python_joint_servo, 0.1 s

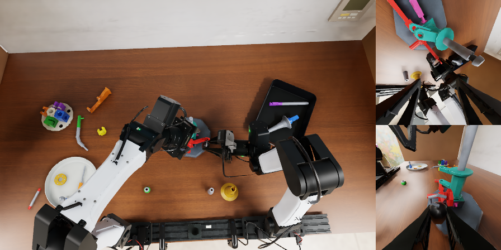R joints 9 109 24 51 -67 -33, 275 -48 73, 19 96 -21, 98 -19 2, 26. L joints -31 83 65 -41 23 -87, 267 6 180, 17 -58 -80, 70 -49 51, 64. Camera 30 31 903, 37 -2 -93, -5 -100 0
right.servo_j([0.150, 1.901, 0.414, 0.887, -1.162, -0.574])
right.gripper.move(0.026)
left.servo_j([-0.542, 1.454, 1.127, -0.719, 0.402, -1.519])
left.gripper.move(0.064)

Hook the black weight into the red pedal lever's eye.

right.servo_j([0.146, 1.909, 0.430, 0.870, -1.169, -0.585])
right.gripper.move(0.000)
